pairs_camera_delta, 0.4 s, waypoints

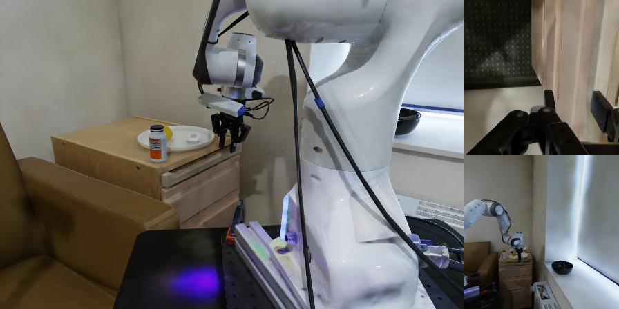R -15 -25 1118, -14 88 45, -80 -36 48, 36. Camera 412, 0 -94 -34

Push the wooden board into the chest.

position x=+32 y=-42 z=-59 rotation rx=-1.3 ry=-1.5 rz=+0.0 grip=+48
